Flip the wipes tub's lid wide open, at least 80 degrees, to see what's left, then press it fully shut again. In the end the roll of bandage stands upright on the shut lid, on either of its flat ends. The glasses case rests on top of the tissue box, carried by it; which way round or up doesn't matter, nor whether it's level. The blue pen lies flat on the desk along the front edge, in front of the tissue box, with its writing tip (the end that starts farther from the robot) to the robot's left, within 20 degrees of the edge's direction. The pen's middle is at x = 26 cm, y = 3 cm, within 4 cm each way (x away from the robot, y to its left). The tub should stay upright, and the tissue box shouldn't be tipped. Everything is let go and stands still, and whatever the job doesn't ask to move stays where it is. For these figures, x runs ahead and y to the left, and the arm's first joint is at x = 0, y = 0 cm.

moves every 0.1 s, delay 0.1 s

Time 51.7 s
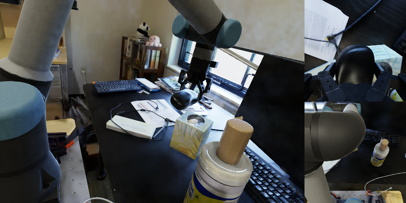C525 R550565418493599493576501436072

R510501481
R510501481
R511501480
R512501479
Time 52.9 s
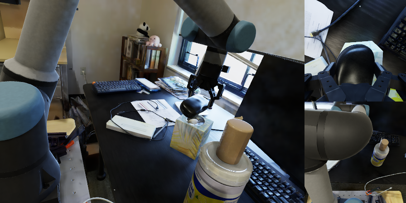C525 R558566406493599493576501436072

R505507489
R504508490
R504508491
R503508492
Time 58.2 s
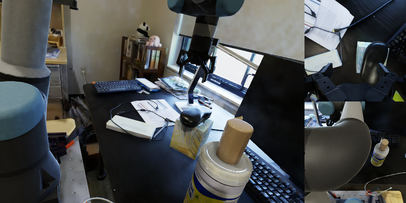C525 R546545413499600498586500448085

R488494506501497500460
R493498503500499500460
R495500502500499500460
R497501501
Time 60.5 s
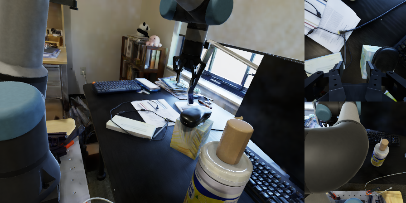C525 R541553418500600500588500452045

R475604509
R469602504
R465597501
R467581499
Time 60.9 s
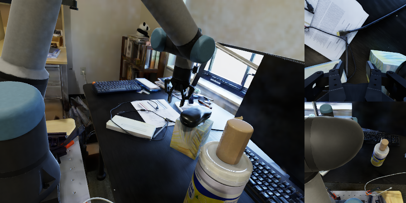C525 R537576421500600500588500452045

R475556499
R483534499
R489518499
R493509499
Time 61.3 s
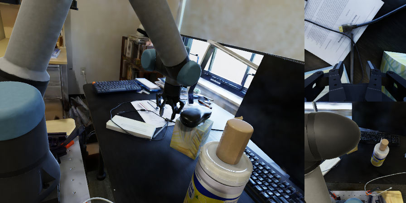C525 R531594421500600500588500452045

R495505500
R496503500
R497501500
hold
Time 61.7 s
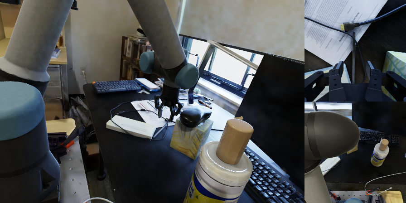C525 R529596421500600500588500452045

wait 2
R501498500
R501498500
R502498500
R502498500
R502498501
R502498501
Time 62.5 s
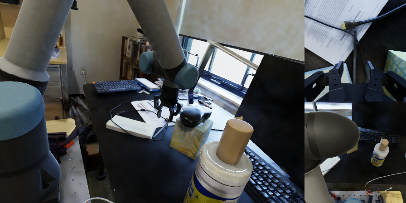C525 R529596421499600500588501452045

R502498500
hold
hold
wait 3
R499506500500501500474
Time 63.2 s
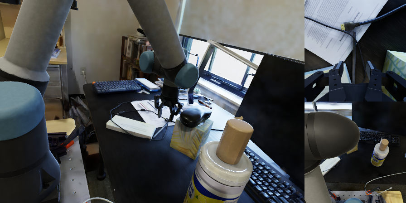C525 R529596421500600500588500452045

R498510499500501500474
R498514499500501500474
R497517498
R496519497500501501484
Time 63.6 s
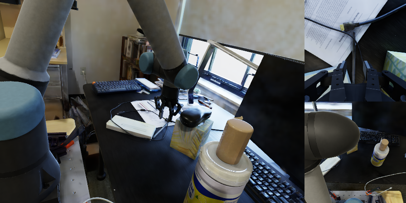C525 R529597421500600501588500452027

R496519497
R496518497
R496517497
R496515497
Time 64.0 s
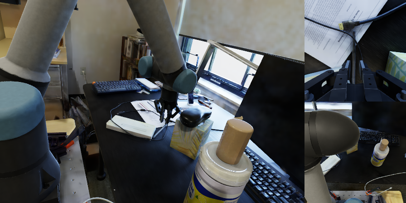C525 R529600420500600501587500451018

R496514498
R496513498
R497512498
R497512499
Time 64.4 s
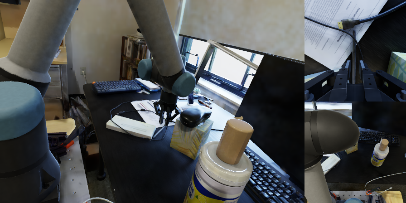C525 R529602420500600501587500451018

R497511499
R497511499
R497510499
R497510499
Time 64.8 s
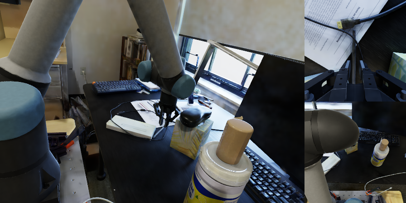C525 R529604420500600501587500451018

R497510499
R497509499
R497509498
R497509498
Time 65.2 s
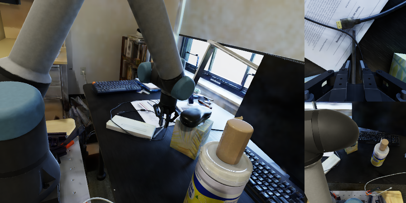C525 R529605420500600501587500451018

R497509498
R497509499
R497509499
R497509499
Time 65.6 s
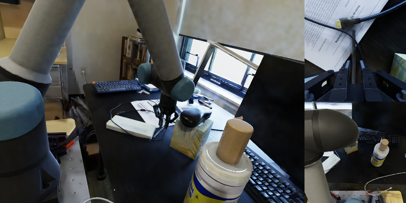C525 R529606420500600501587500451018

R497509499
R496508499
R496507499
R496506499
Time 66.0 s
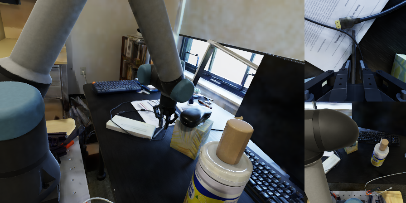C525 R529607420500600501587500451018

R496505499
R497505499
R497505499
R497504499
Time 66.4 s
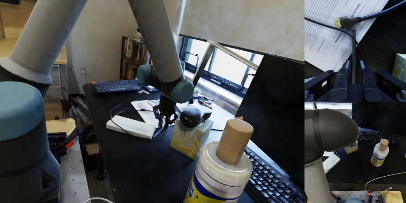C525 R529608420500600501587500451018

R498502500
hold
hold
hold
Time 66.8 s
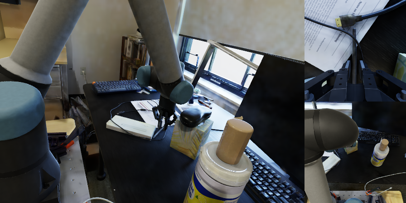C525 R528608420499600500587501451018

hold
hold
hold
hold
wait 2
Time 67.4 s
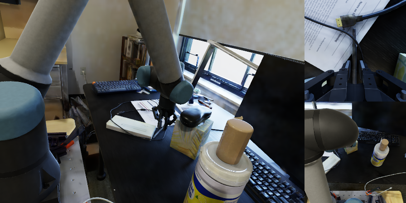C525 R528608420499600500587501451018

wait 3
R501498500
R501498500500501500482
R501498500500501500482
R501499500500501500482
hold
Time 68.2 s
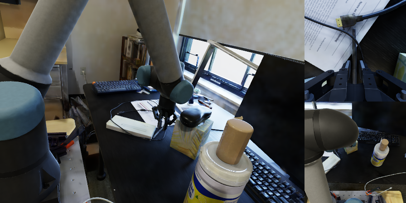C525 R528608420499600500587501451018

R501499500500500499492
R501499500500500499492
R501500500500500499492
hold
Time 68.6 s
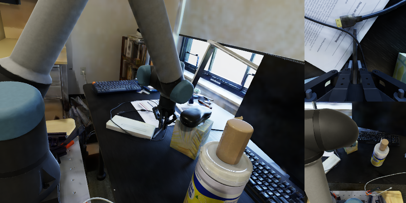C525 R528608420499600500587501450008

hold
hold
hold
R497494497493500504492
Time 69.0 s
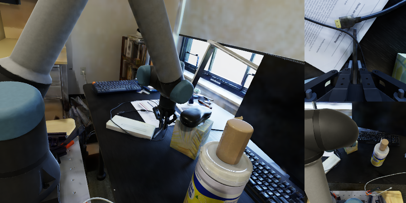C525 R528608420500600500587500450008

R495488494487500508492
R491486492486499509492
R488485490488499508492
R485486489491499506492
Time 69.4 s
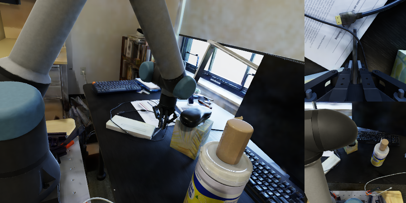C525 R527606418495600492587500451008

R486489491494499504492
R479482490497495501492
R472474489499492500492
R468464482502486499492
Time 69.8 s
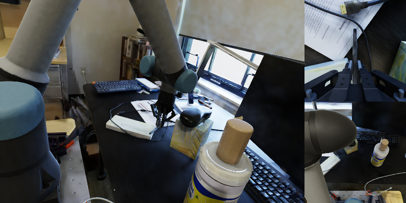C525 R523603416492599486588501452008

R466456476503481499492
R474465479503483499492
R483475484502488500492
R490486490501493500492
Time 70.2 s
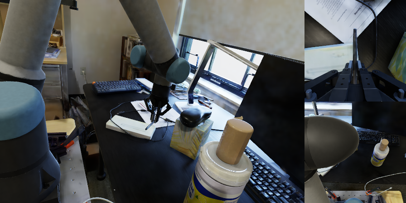C525 R516594411494599487593501464008

R496493495501496500492
R498497497
R500498498
hold
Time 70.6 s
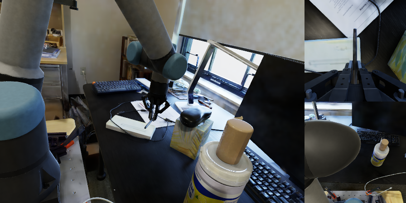C525 R514592410495599488595501468008

hold
hold
hold
R500501499
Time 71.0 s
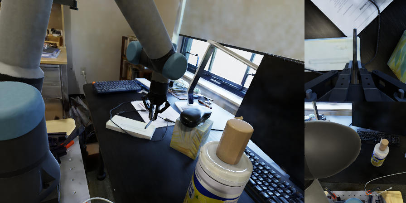C525 R514591409495599488595501469008

R500501494500498501492
R500502487501496501492
R499503478502492501492
R498504469503489501492
R497505460503485501492
R494506453504482501492
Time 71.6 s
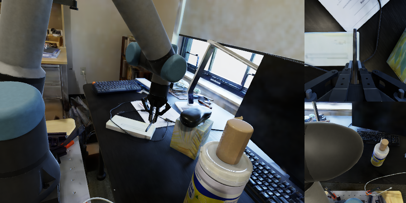C525 R514592405495599489597502474008

R492507447504479501492
R488508443505477501492
R485509441505475501492
R481510441505474501492
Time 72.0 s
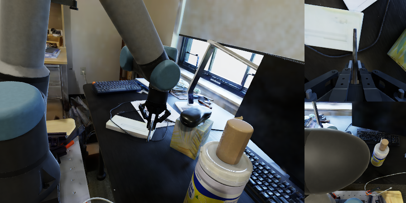C525 R513594392495600492599504490008

R477511442505474500492
R474511444505473500492
R472511448505474499492
R470512452504474499492
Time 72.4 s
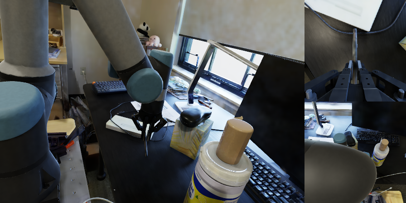C525 R509596380496600495599505509008

R470511457504476498492
R470511463503478498492
R472510468503480498492
R475509474502483498492
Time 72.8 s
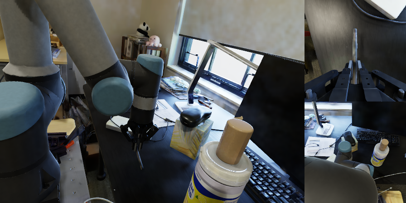C525 R501599367498600498595503532008

R480507480502486499492
R485506486501490499492
R490504492501493499492
R494502496500496499492
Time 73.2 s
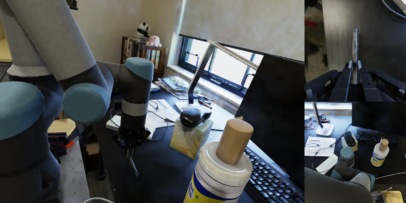C525 R496601362499600500590501544008

R497501498
hold
hold
R500503499
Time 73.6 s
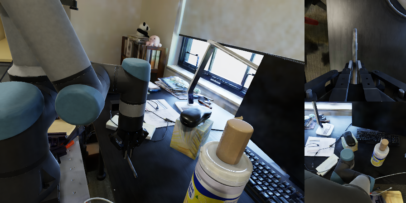C525 R495601361500600500589500546008

R500505500
R500507500
R500508500
R500509500
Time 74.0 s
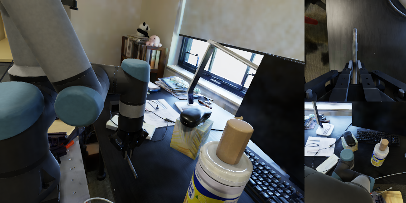C525 R495602361500600500589500546008

R499508500
R499508500
R499507500
R499507500
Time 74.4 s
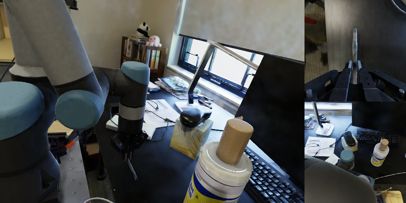C525 R495604361500600500589500546008

R499506500
R499506500
R499506500
R499505500
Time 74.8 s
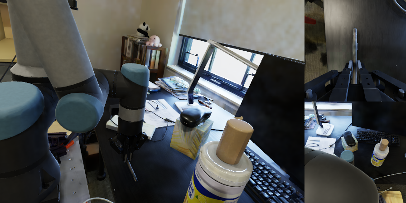C525 R495605361500600500589500546008

R499505500
R499505500
R499505500
R499505500
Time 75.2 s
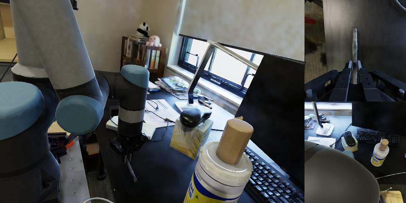C525 R495606361500600500589500546008

R499505500
R499506500
R499505500
R499504500
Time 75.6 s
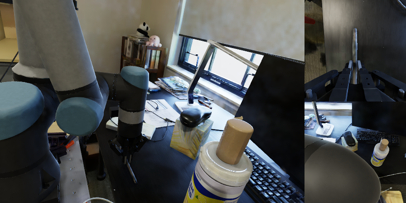C525 R495607361500600500589500546008

R499502500
hold
hold
hold
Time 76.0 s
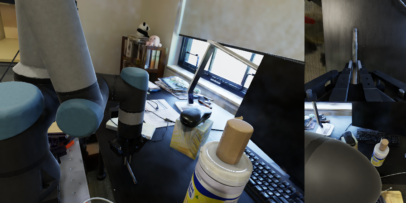C525 R495607361500600500589500546008

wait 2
R500500500500500501524
R501500500500500500524
R501500500500500500524
R501500500500500500524
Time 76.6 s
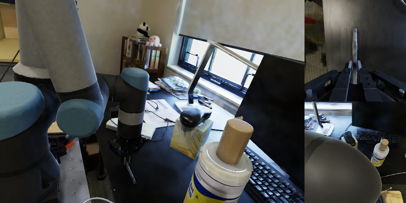C525 R494608361499600500589501546012

R501500500500500500516
hold
hold
hold
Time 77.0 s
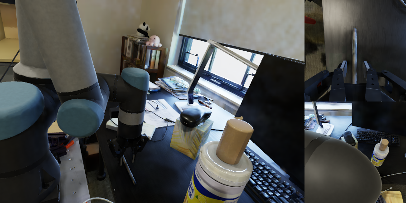C525 R495608361499600500589501546032

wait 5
R500483500
R500466500
R500451500
R501440500
R500434500
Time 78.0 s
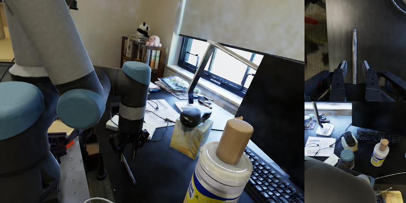C525 R495601361499600499589501546032

R500431500
R499447500
R499463500
R499478500
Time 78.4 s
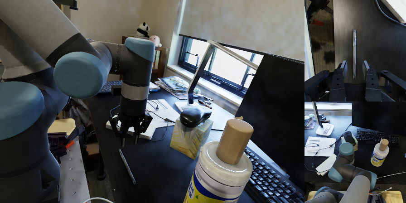C525 R495588361499600499589501546032

R500489500
R500494500
R501497500
hold
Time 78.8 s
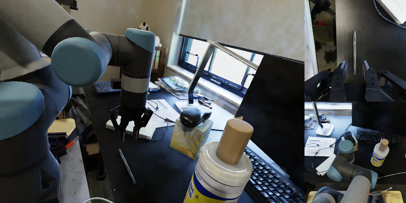C525 R495583361499600499589501546032

hold
hold
hold
hold
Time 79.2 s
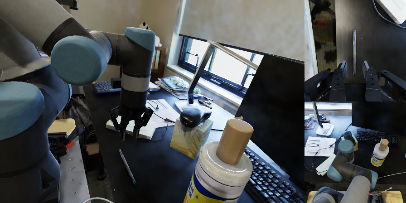C525 R495582361499600500589501546032

R499502500
R499502500
R498502500
hold
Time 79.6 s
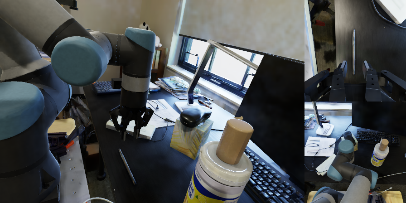C525 R495582361500600500589501546032

hold
hold
hold
hold
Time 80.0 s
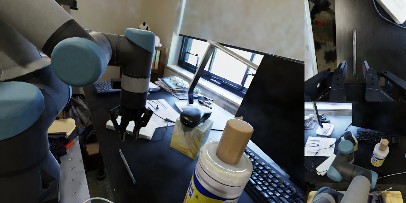C525 R495583361499600500589501546032

hold
hold
hold
hold
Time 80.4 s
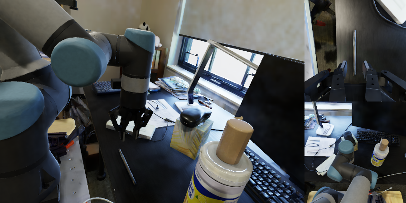C525 R495583361499600500589501546032

hold
hold
hold
hold
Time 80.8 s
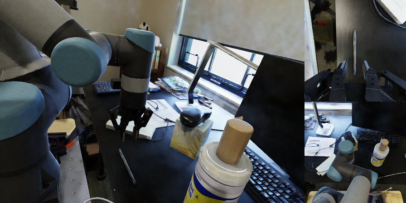C525 R495583361499600500589501546032

done
